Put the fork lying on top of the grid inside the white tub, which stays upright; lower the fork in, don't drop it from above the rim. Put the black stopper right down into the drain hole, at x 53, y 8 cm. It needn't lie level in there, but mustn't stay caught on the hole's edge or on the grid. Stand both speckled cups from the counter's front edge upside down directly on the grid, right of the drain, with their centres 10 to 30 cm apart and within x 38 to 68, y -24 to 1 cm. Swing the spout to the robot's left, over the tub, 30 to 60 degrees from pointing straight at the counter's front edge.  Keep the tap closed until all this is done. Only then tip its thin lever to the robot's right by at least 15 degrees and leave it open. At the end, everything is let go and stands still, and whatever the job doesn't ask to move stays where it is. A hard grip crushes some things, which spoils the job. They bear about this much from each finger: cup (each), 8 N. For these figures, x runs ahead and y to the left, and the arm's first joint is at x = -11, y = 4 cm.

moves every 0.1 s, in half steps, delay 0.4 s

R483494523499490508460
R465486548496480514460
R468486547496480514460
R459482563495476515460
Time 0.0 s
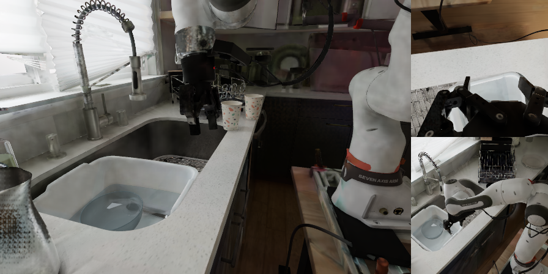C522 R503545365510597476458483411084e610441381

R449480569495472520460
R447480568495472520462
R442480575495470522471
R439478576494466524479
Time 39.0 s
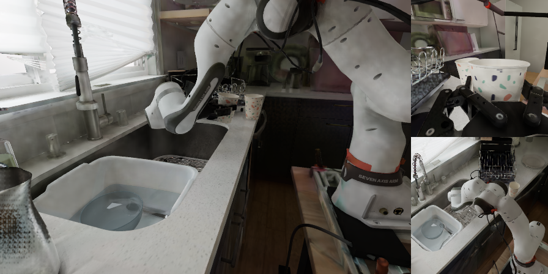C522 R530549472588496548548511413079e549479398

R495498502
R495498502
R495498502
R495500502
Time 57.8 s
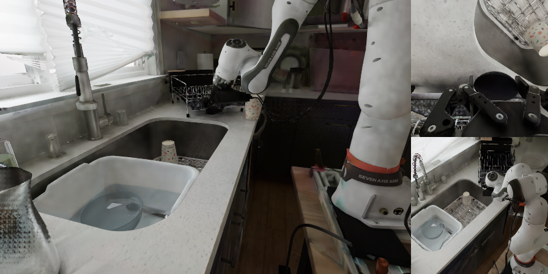C522 R511566496479584550407498463072e593448406

R515488491
R509490495
R505496498
hold
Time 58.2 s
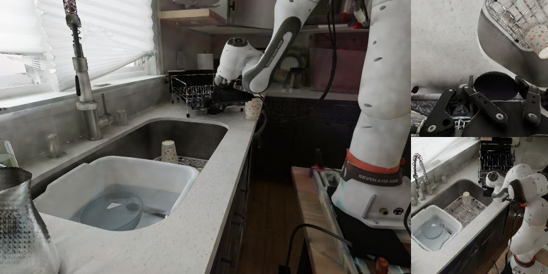C522 R513566495480585549407499463072e595447404

R497504503
R497504503
R494504504
R496504505
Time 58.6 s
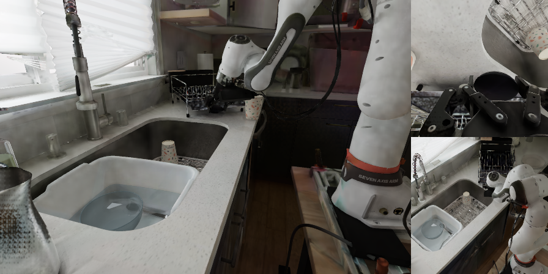C522 R514564494480585549407500462072e597446402

R496504505
R496504505
R496504505
R496504505
R496502505
R494500504
R494500504
R497500503
hold
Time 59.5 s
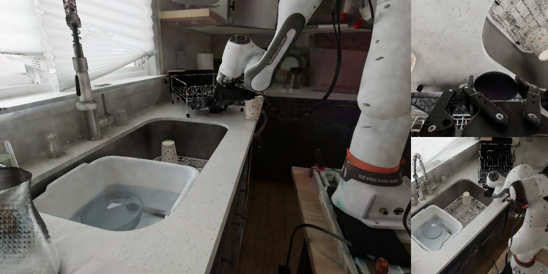C522 R514565493480585549407500462072e597446402

hold
hold
hold
R476490480501486494490
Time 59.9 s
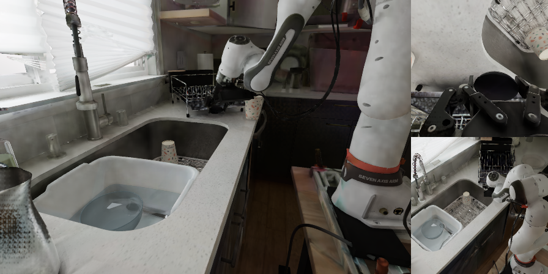C522 R514565494480585549407500462072e596446403

R454482462501472487490
R456482462501474487490
R456492462499468482490
R457502465499462478490
R453518468498456475490
R449532468496452474490
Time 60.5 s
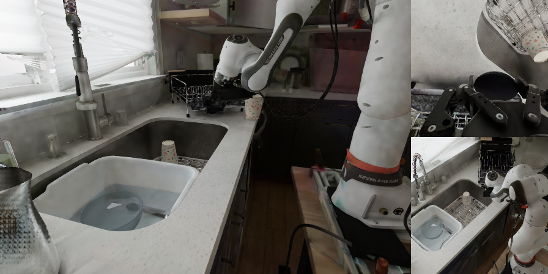C522 R509564491478585547411503454072e596446402

R446546469494450473490
R446554469494448473490
R443558470494448475490
R443558470495448478490
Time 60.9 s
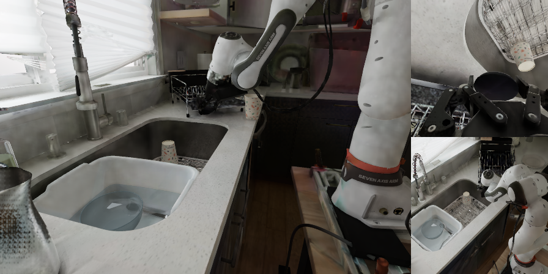C522 R502565486478588542423511437072e593447403

R445560471493448481490
R446564469493446481490
R447566467492446483490
R445568466491446485490
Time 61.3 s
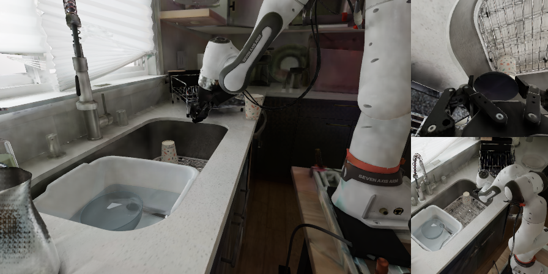C522 R492574479478592533447517417072e587451407

R445570462491446487490
R445572462492446490490
R461554474493462492490
R464554473492462494490
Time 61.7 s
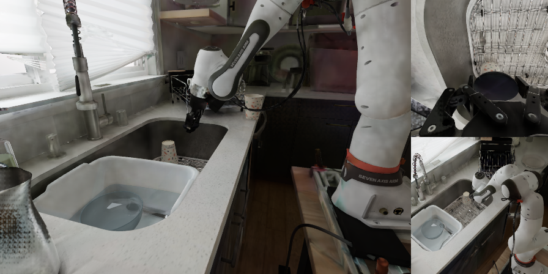C522 R485582473477594524469517406072e582455413

R462556468492458494490
R470542473493466497490
R468550468493462497490
R466556463490458498490e478546538
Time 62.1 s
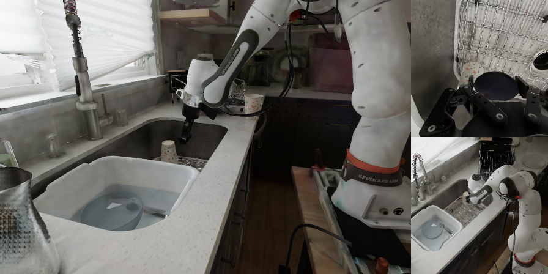C522 R478592467476596515495514401072e577462420

R472544470492466499490e481536529
R471550463491462500490
R468554455491456500490
R475542463491466500490
